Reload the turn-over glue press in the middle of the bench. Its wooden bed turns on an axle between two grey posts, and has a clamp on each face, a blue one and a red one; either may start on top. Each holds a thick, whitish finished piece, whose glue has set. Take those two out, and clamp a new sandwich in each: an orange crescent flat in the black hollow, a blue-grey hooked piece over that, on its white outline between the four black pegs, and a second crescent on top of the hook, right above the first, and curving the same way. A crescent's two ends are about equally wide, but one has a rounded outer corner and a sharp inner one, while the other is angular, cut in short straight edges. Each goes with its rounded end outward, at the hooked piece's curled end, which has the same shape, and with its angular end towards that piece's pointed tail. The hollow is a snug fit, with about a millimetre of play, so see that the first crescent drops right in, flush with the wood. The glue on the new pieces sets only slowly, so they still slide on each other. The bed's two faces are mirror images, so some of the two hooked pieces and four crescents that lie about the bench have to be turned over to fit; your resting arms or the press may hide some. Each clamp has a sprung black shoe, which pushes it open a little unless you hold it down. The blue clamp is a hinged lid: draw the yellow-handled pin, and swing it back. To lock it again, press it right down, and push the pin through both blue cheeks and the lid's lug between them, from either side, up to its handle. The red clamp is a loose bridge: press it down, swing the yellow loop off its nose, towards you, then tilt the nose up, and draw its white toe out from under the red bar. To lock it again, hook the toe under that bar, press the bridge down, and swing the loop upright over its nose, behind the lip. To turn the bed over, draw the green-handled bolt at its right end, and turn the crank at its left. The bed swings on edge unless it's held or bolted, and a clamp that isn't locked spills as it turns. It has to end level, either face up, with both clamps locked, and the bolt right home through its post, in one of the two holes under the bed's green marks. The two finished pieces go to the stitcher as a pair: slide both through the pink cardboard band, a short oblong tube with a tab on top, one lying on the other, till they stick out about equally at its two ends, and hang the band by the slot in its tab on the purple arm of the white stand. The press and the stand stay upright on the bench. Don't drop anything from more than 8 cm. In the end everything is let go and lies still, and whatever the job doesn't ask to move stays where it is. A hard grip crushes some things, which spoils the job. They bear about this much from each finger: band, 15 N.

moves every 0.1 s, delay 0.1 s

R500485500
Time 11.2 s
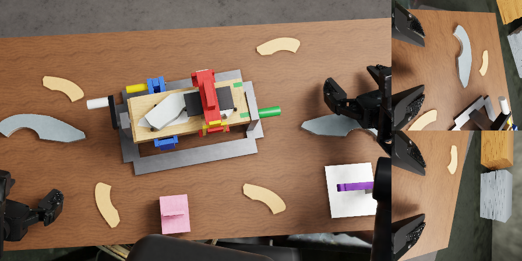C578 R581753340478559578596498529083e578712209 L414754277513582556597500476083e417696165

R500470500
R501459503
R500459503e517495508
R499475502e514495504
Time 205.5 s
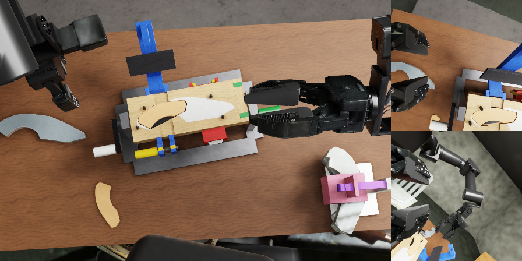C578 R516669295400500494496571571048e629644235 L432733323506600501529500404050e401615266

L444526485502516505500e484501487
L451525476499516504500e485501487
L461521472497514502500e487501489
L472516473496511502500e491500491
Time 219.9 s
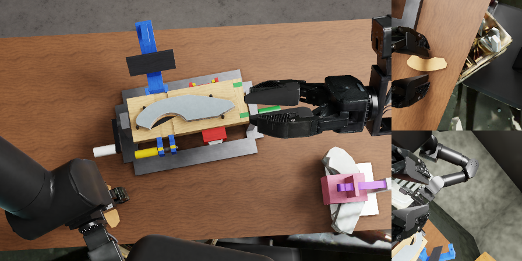C578 R516669295400500494496571571048e629644235 L449758264499600500409500458037e418616276

L501499500500499499490e497504500
L501499500500500500493
L501499500500500500493e500504501
L501499500500500500493
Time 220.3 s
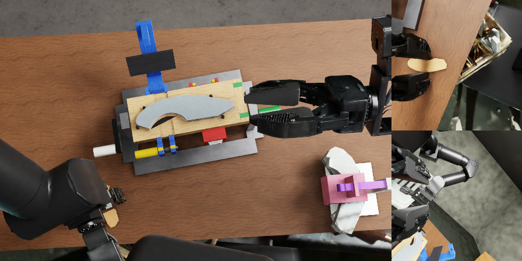C578 R516669295400500494496571571048e629644235 L449758264500600500410500457029e417615275

L501491500
L501482500
L502467501
L501457501
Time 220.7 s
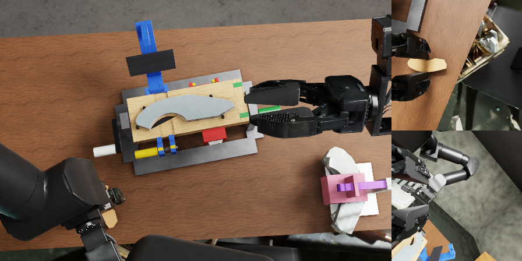C578 R516669295400500494496571571048e629644235 L449753263499600500410499457029e416610272

L501450503e484453462
L501448504e484453455
L502447504
L501447504
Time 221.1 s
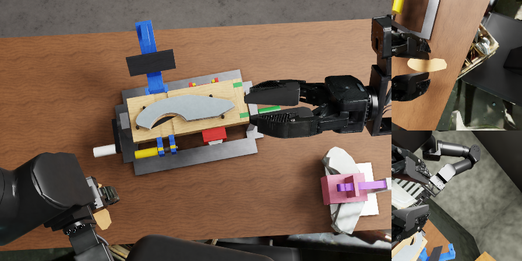C578 R516669295400500494496571571048e629644235 L449733263499600499410499457029e411593258

L501468504
L501490505
hold
hold
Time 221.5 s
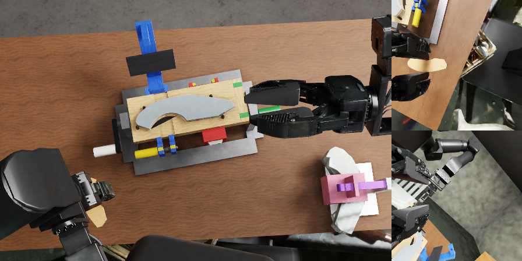C578 R516669295400500494496571571048e629643234 L449723264500600500410500457029e408584247

hold
R510492502e502496494
R530472504500500499500e504488484
R547455505e506483475
R540458504e505487478
R518479503e502494489
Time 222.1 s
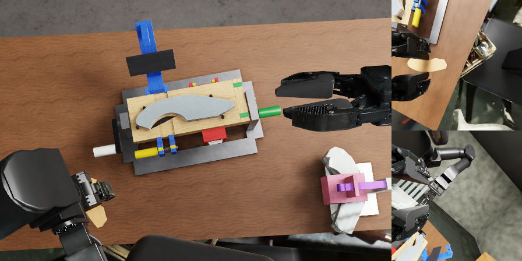C578 R528658295400500494496571570048e631640230 L449723264500600500410500457029e408585246

R504495501
hold
hold
hold
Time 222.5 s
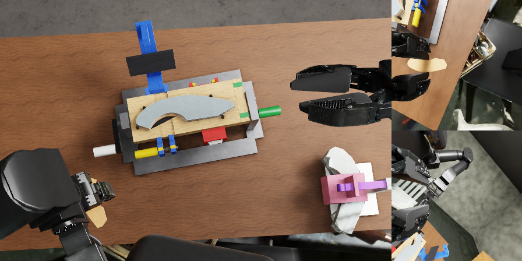C578 R531654296400501494496571571048e631639228 L449723264500600500410500457029e408585247

L504500501500501498490e499501501
L517502504501504495490e496506505
L533503510503509490490e493513511
L552502513505513484504e491519516
L567499513506515479500e488526519
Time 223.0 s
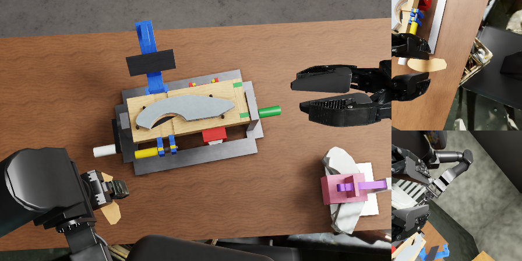C578 R531655296400501494496571571048e631639227 L459723266511599503407511466029e406589250

L579493512506517474490e486533522
L587484510507518470490e484539521
L589473510509517467504e483544520
L587461509510516464500e481549516
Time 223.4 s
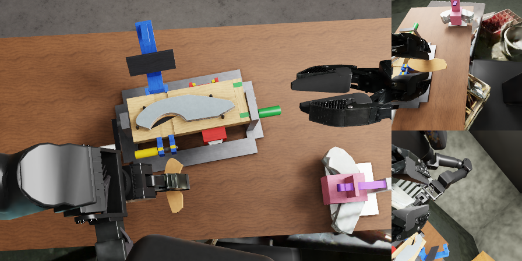C578 R531654296400500494496571571048e631639227 L492718271549587506414550492028e400602257

L578450510512514463490e480552512
L564443513513512464490e480554506
L547440517514510465504e480555500
L528442522515507467500e480554493
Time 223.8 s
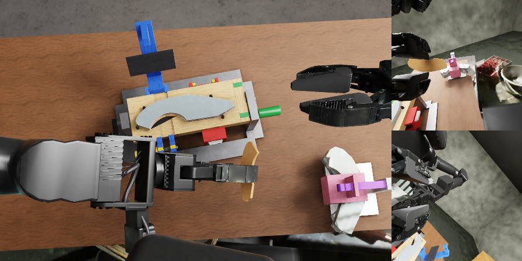C578 R531654296400500494496571571048e631639227 L522697276587549504452585520028e392623261

L510450524516504471490e480551487
L495461526516501476490e481547481
L482474525516500481504e482542477
L472488524516499485500e484536473
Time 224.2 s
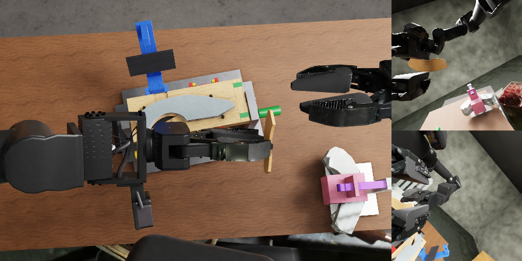C578 R531654296400500494496571571048e631639227 L525677285599510504489589544028e384642255

L466501521515499490500e485530472
L463511517513498495500e487524471
L462517514511498498490e488518472
L463522509509499501504e490513475
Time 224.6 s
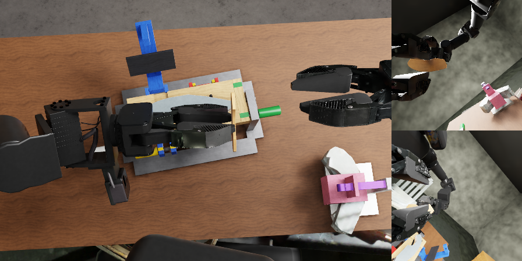C578 R531654296400500494496571571048e631639227 L511678292600496505500578562028e378654244

L467524506508499503500e492509478
L472521504506499503500e494506482
L479516503504500503500e496504488
L488509502e498502493
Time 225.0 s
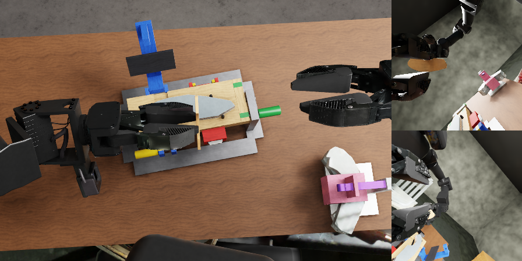C578 R531654296400500494496571571048e631639227 L498687293600499505497572570028e375657236

L495503502e499500497
hold
hold
hold
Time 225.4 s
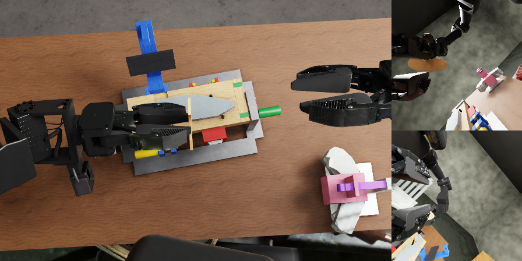C578 R531654296400500494496571571048e631639228 L496689294600500505497571570028e375658234

hold
R495510501e500502503
R480534504498500499500e497508513
R461564500496500498500e494517526
R449580489495499499500e491524531
R446579477494498500500e489528530
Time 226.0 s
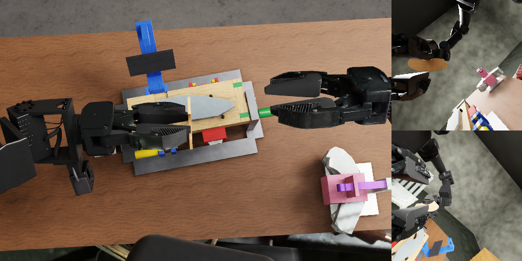C578 R521671297400502496498572570048e629643234 L496689294600500505496571571028e375658234

R453564471494498501500e489526525 L500500500500500500490
R470539476495499501500e492518514
R487516488e497508505 L500500500500500500504
R496503497
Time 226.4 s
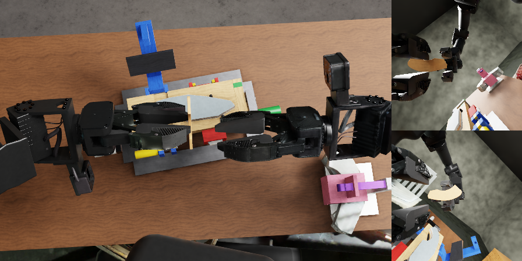C578 R505693289400501494497576565048e626652242 L496689294600500505496571571028e375658234

hold
hold
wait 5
R493499500501500500494
R487499500501500500494
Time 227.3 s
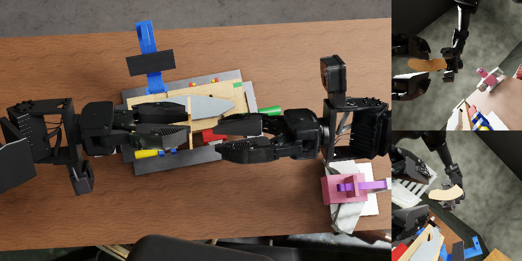C578 R504693289400501494497576565048e625652243 L496689294600500505496571571028e375658234

R488498499500499501495
R490499500
R492499501
R495499500
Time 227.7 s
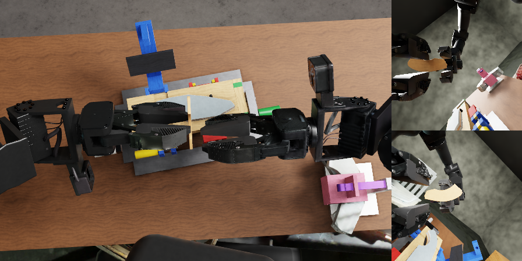C578 R499693288400501494496576565043e624654246 L496689294600500505496571571028e375658234

R495499500
R493499501
R493499500
R495499500
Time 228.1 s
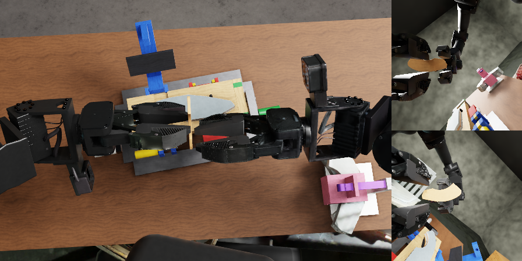C578 R497693288400501494496576565043e623654247 L496689294600500505496571571028e375658234

R496499500
R497499500500501500478
R499499500500501500478
R500500500500500500483
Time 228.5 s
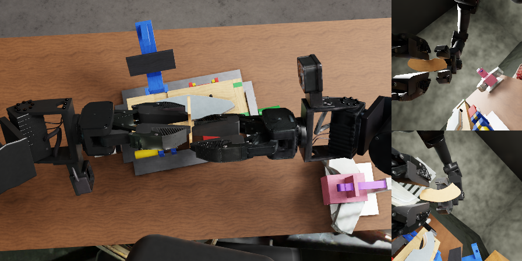C578 R495692288400501494497575566033e623655248 L496689294600500505497571571028e375658234

R501500501500500500493
R501500501500500500493
R501500500500500500493
hold
R501500500500500500504
hold
R501500500500500500490
L500500500500500500514
R500500501500500500504 L500500500500500500513
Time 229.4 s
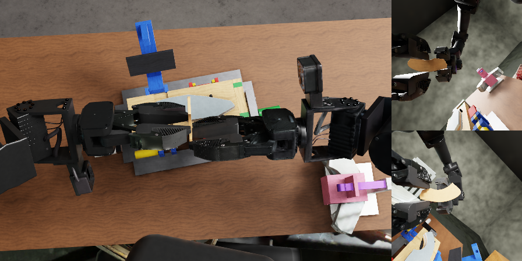C578 R495692288400501494497575566027e623655248 L496689294600500505497571571029e375658234

L500500500500500500510
hold
hold
hold
